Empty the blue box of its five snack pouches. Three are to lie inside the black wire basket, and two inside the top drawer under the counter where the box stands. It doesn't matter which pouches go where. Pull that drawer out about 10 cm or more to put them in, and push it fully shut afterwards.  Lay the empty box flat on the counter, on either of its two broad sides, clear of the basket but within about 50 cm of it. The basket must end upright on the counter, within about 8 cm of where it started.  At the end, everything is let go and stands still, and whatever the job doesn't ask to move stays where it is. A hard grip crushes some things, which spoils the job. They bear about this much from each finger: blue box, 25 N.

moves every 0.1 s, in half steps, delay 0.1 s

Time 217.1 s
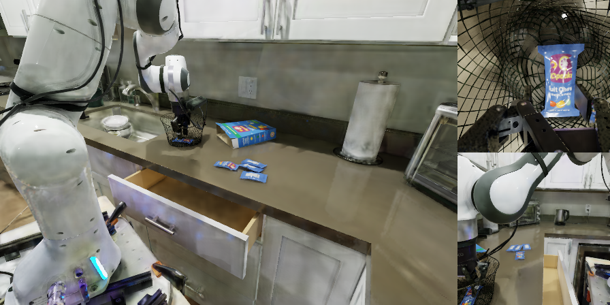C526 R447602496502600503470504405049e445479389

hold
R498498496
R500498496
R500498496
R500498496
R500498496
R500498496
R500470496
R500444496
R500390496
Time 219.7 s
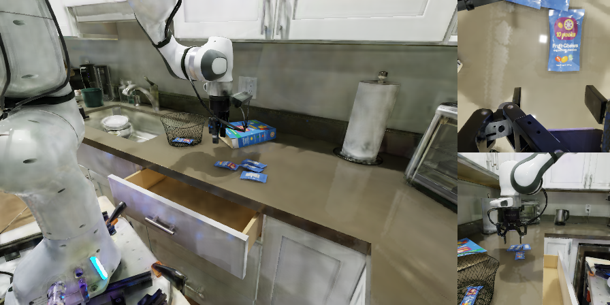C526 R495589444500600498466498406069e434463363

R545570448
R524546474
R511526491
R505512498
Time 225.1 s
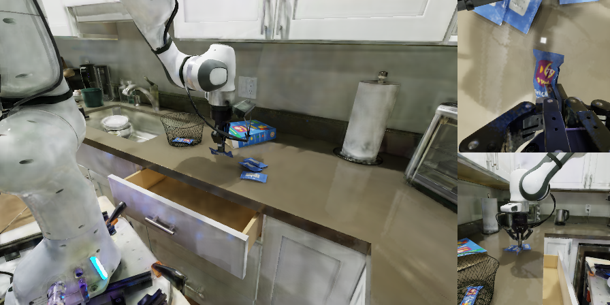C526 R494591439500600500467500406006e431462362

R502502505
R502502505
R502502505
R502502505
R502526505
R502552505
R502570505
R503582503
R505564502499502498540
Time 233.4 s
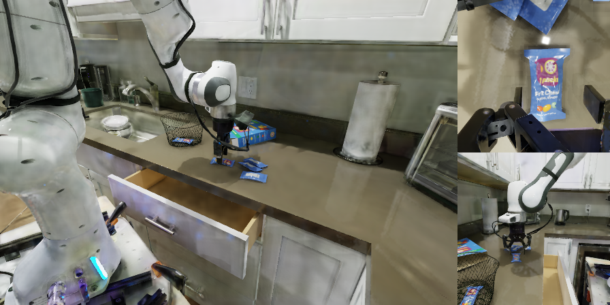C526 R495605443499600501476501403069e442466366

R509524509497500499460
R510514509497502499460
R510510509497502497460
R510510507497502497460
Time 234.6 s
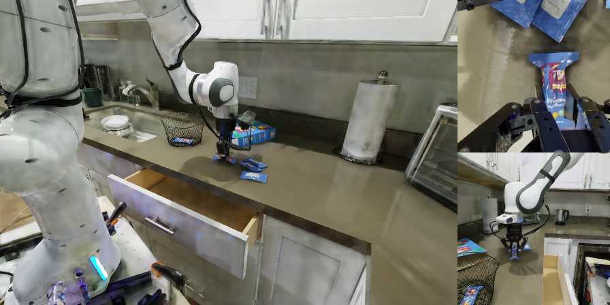C526 R498600446501600501474501404027e443467366

R484430483
R481454482
R481472482498496505490
R481480482498496505490
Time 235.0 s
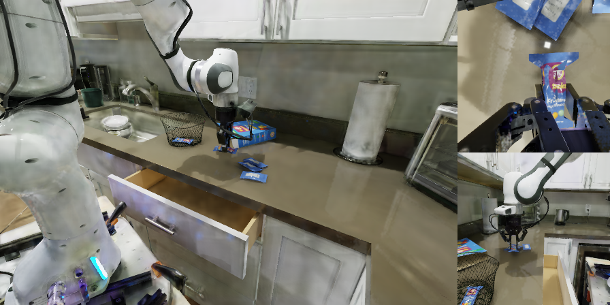C526 R498593446502600500474501404027e438464365

R482482484498496505490
R483482486500496504490
R488482488
R493484488
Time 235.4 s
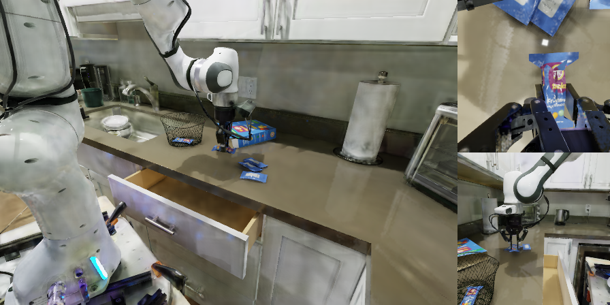C526 R497592445500600500475500403027e437464364

R495492489
R496498491
R498504495
R499504498
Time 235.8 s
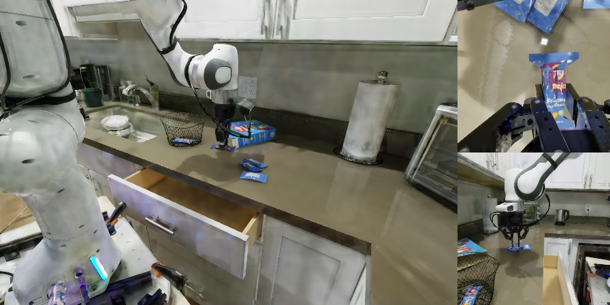C526 R496591444500600500475500403027e435463363

hold
R502502504
R502502504
R502502505
R502502505
R502502505
R502502505
R502502505
R502502505
R487486521
R470470537
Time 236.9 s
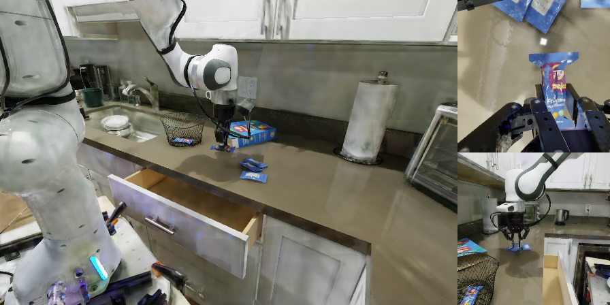C526 R496591444500600500475500403027e434463363

R440438568
R415410590
R394398606
R381396612
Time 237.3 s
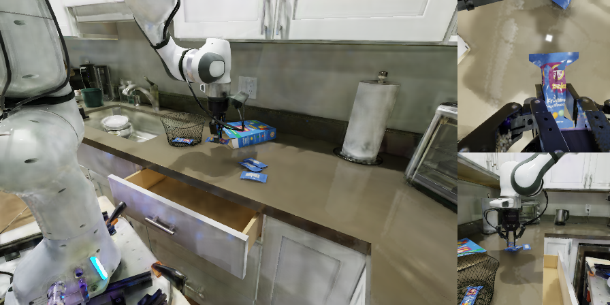C526 R486583456501600502477502403027e431463364

R376414616
R375434618498506501490
R379456621498506501490
R383476626
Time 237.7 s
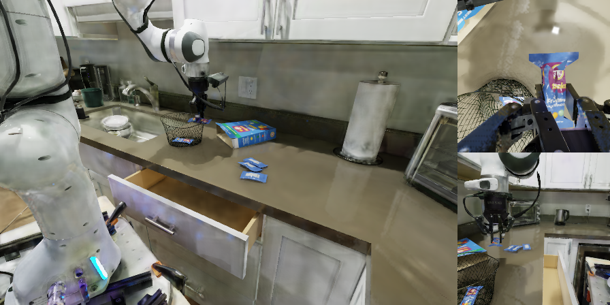C526 R466570474501600505477505403027e427463367

R396506622496504500490
R409530616496504500490
R438574593494506501490
R460606572495506502490
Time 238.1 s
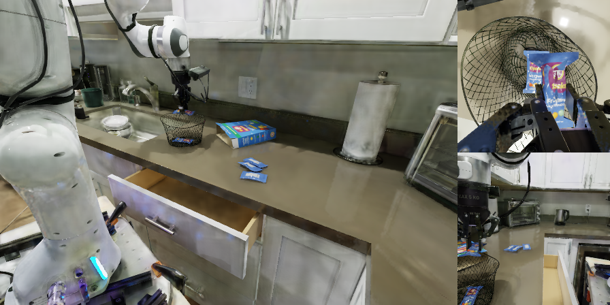C526 R449571489502600505478506403027e431466374

R484638548496506502490
R503656536
R509638525497504499522
R509614516497504497522
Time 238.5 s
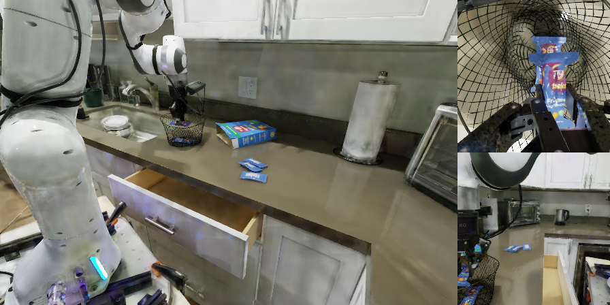C526 R446590494500600504477504403027e439472383

R506570513498504496522
R506534513499504494515
R507512512501504493506
R509506511500502491500
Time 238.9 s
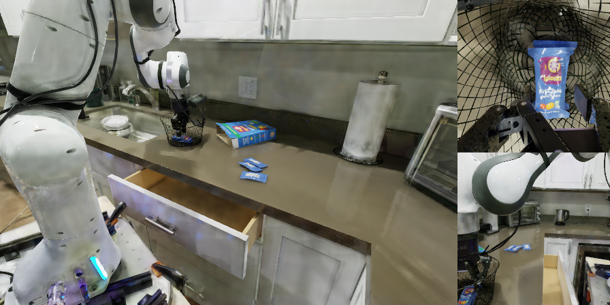C526 R446598494498600503476503403049e443476387

R510506509499502492500
R510506509499502492500
R507506506499502494500
R504506505
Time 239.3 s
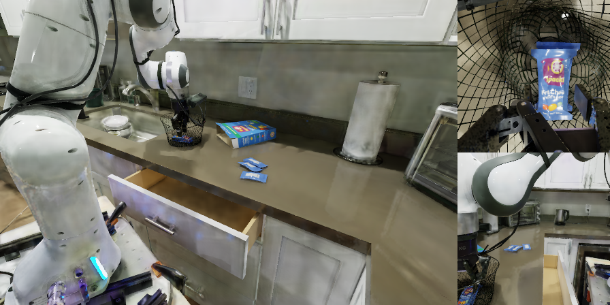C526 R447598495502600504476504403049e442477388

R503506503
R501504502
hold
hold
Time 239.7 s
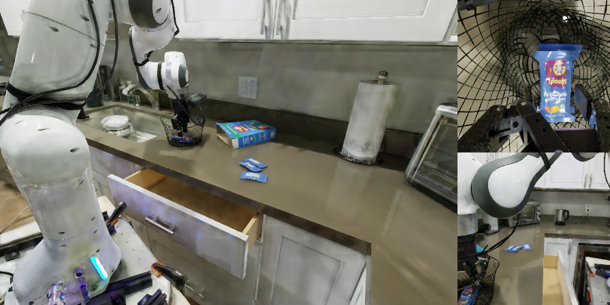C526 R447599495503600504475504403049e442477388

hold
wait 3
R499472498
R499446498
R502396495
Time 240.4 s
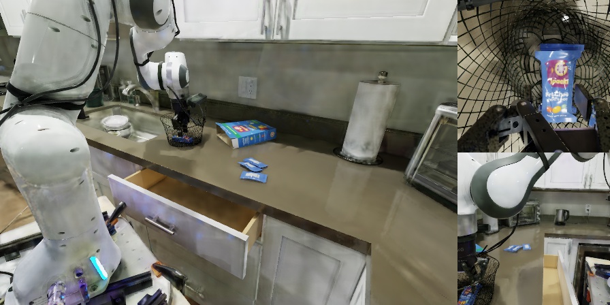C526 R447598497502600504475505403049e442476388

R502352486496502502500
R520342467497506503495
R536352449497510503500
R572398420497518503480
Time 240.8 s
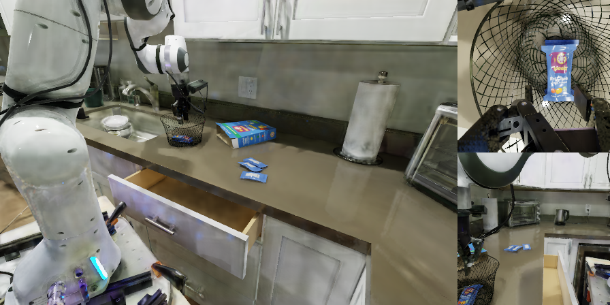C526 R450578497503600504471505404044e438472383

R595438399495524504484
R618478380496530506472
R630502368494534507481
R633518365496534506475
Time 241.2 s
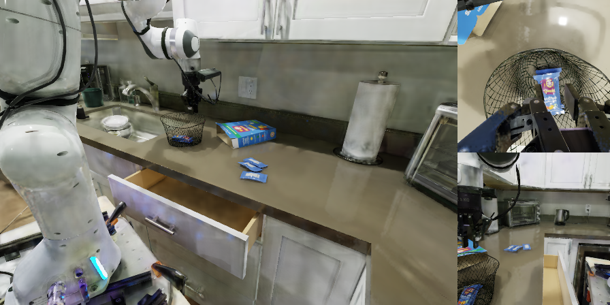C526 R468571486503600502456503410021e436468375

R629524367498534505481
R623534373500530504491
R620542380502526504500
R618552385503522503500
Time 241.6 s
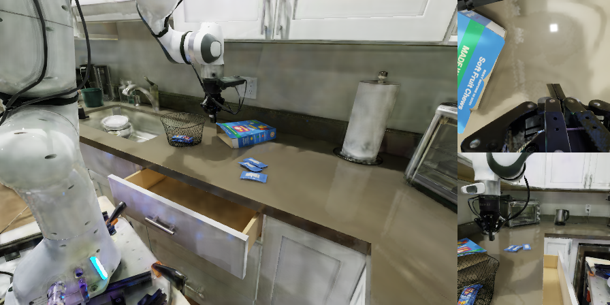C526 R490576468502600499441500419002e438466370

R617560389505520502500
R617564394505518502498
R617570398504518505498
R612576407504514505498
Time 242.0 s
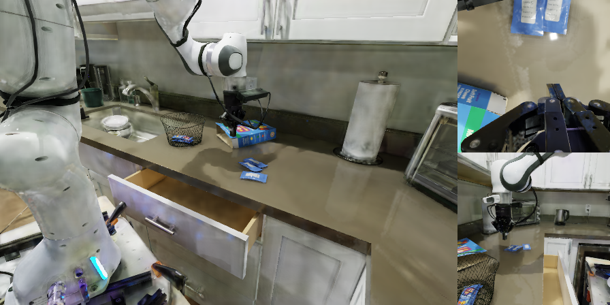C526 R510585452502600498432500427002e444467368

R609580415503512503498
R580574439505506502498
R557564460
R530540484
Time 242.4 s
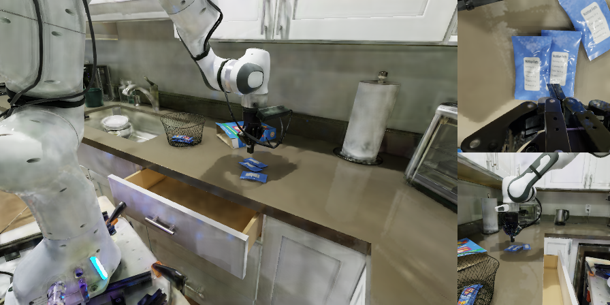C526 R524597440500600499426499432002e451471367

R514520496
R508504503
R505498502
R504496500
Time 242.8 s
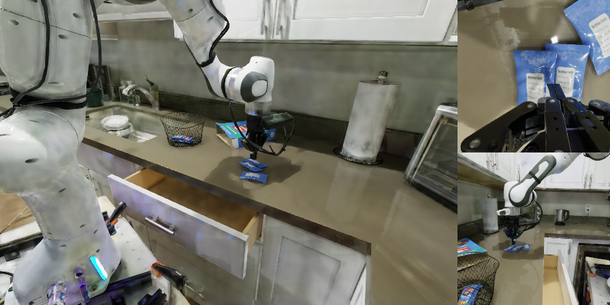C526 R525599440499600499426499432002e454472368

hold
hold
hold
hold
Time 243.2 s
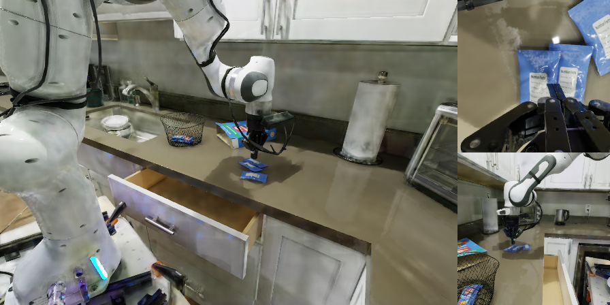C526 R526598440500600500428500431002e454472367

hold
R496500500
R496502500
R496502500
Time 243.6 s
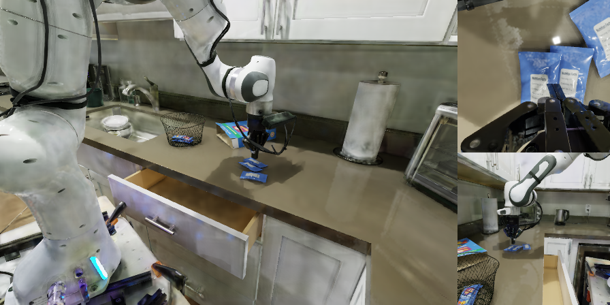C526 R526598440500600500428500430002e454472367

R495502498
R497502497
hold
hold
hold
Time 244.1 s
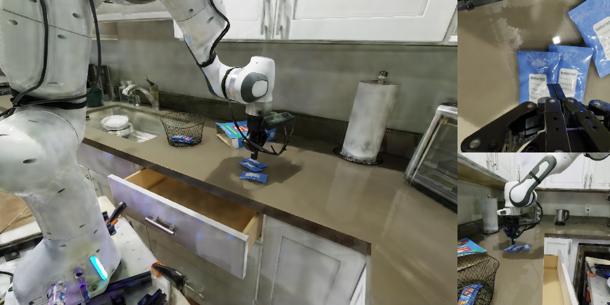C526 R526599440500600500428500430002e454472367

hold
R489510494500504500498
R477522488500506500498
R483528492500506500498
R494530501500506500498
R513526514
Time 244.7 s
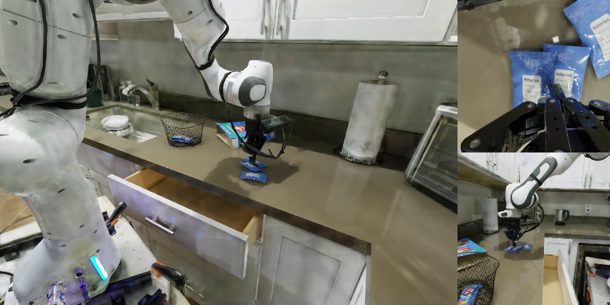C526 R523602438500600501428500431002e454472367

R528526525
R539528535
R550528544
R549508542496504500514
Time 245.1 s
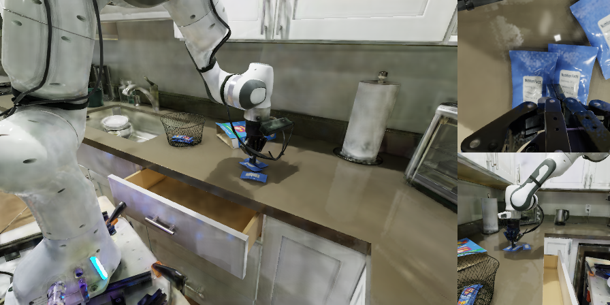C526 R526603441500600502427501431002e456473368

R545488537495504498507
R541470532493502499540
R537460530491502500540
R529470522490502502540
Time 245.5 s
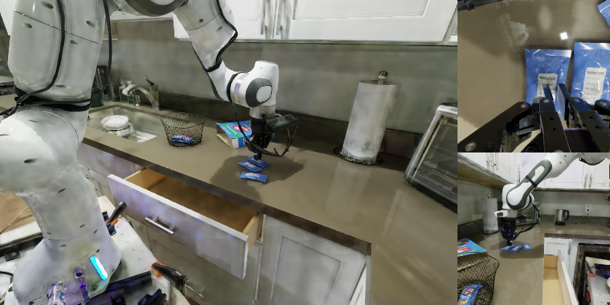C526 R531600446501600504427503432022e459475369

R520484515490502502540
R512500508492502501537
R508508503492502501529
R507510501492502501520
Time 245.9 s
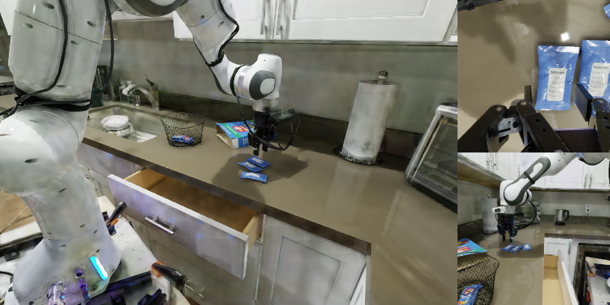C526 R532597447501600504427503432058e459476370

R508510503492502501510
R508506503492502501500
R506504504
R505502502
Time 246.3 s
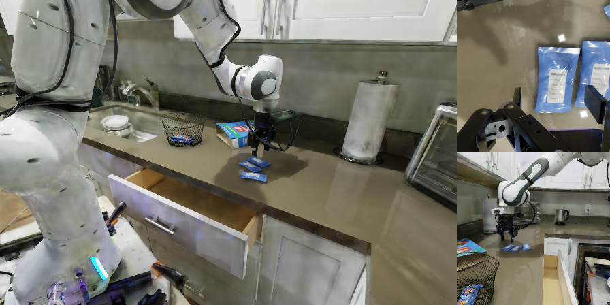C526 R533598448500600500427500432068e460477371

hold
hold
hold
R497498497
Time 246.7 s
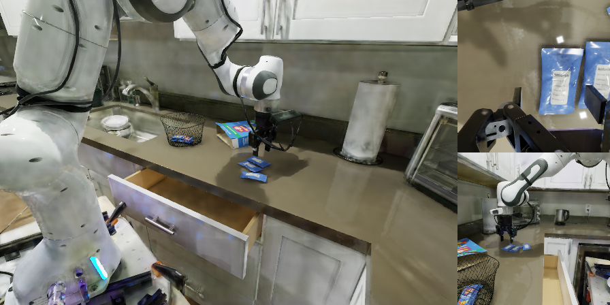C526 R534598448500600500426500432068e461478372

R497498499
R497498499
R497498499
R497498499
R497498499
R497516497502504499500
R498534496502508499500
R498544496502508499500
R502550499502508499500
R503548503503506497500
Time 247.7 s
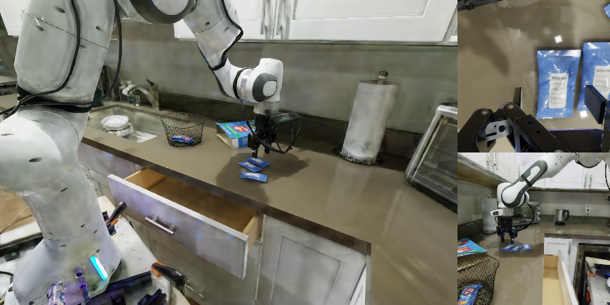C526 R533602447498600498424498435068e462479372

R504542505503504497500
R505530507
R505520507505500496500
R507512506505500496460
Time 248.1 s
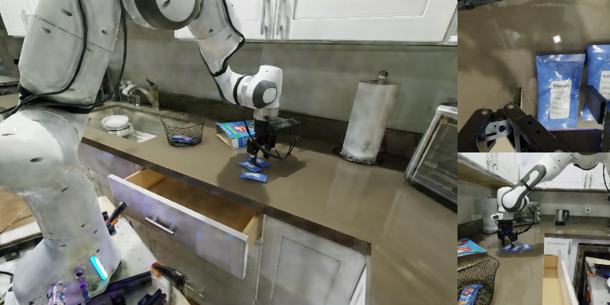C526 R533606447498600498423497436068e463480373

R507510506505500496460
R507510506505500496460
R507510506505500496460
R503510503503500497460
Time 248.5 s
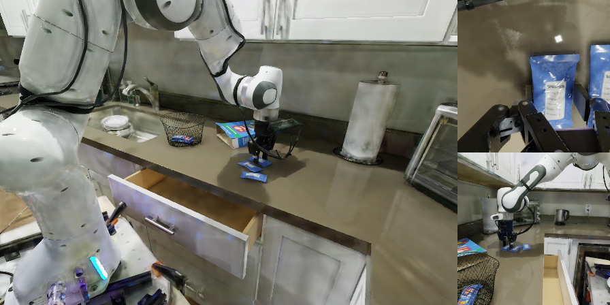C526 R534606447499600499423499436032e463480373

R500510500501500497463
R497492499501500497473
R497472499502500499474
R497440497500500500474
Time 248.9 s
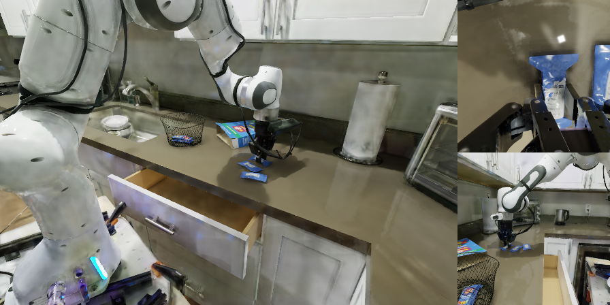C526 R534606448500600500424500436027e463480373

R497408497
R494400496
R489404494
R484430494
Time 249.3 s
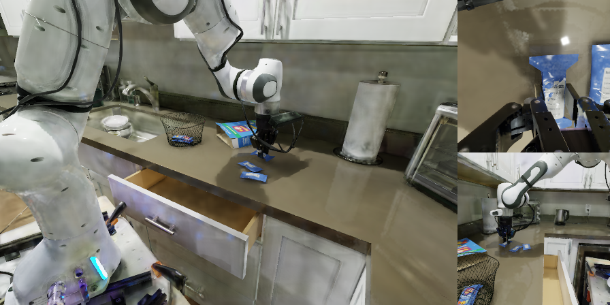C526 R536597448503600500424503435027e460478372

R482454495499500507490
R481472497500500509490
R481480497500500509490
R481482497500500509490
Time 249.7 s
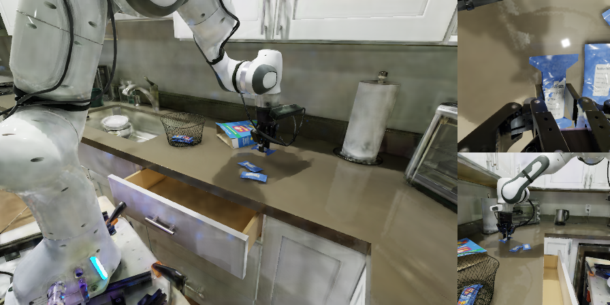C526 R536594448504600500424503436027e458476371

R481482497501500508490
R486480498501500508490
R492482497
R498486496
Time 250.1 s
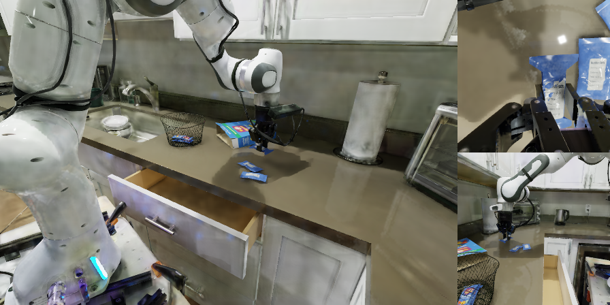C526 R533592448501600500423500436027e458475371

R501494497
hold
R503504501
R501506502
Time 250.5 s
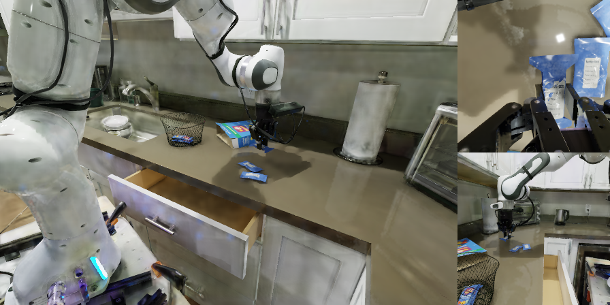C526 R533591447500600500423500436027e457475370

R501506502
R501506502
R501506502
R501506502
R501506502
R501504502
R501504502
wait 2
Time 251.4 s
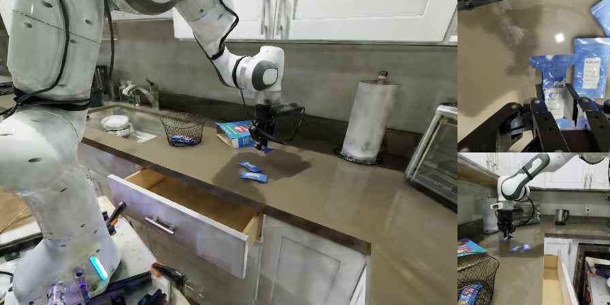C526 R533591447499600500423499436027e457475370

R503500503
R503498503
R479490512
R456482519503500497490
R411464535
R372448541504502494490
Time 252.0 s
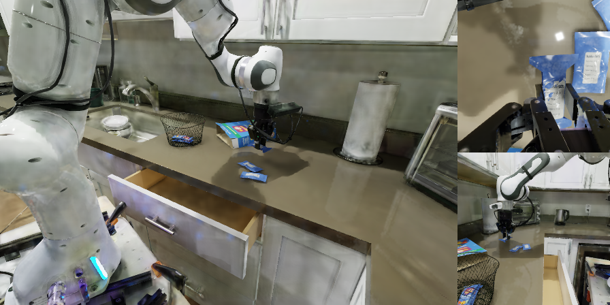C526 R529591451499600501424500434027e455474370

R342434543505504491490
R330428540507506490490
R326426533506506489490
R331430529506506489490
